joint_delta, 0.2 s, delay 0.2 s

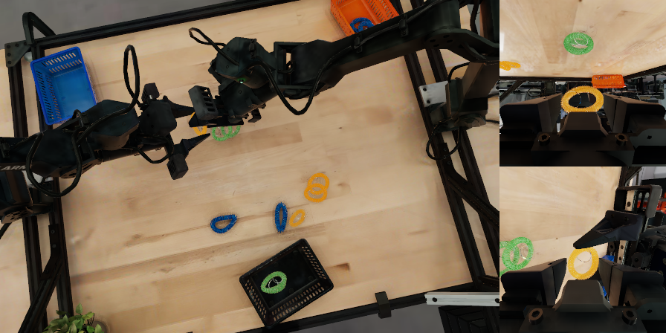R joints -13 114 69 10 -17 77, 70 70 100, -11 81 -57, -10 57 82, 40. L joints 13 87 26 33 0 1, 72 77 96, 17 -87 -46, 98 19 1, 49. Camera -130 9 714, 15 -2 -99, -20 -98 -1

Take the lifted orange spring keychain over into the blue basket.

R497491494497497498518 L500498494505501500459
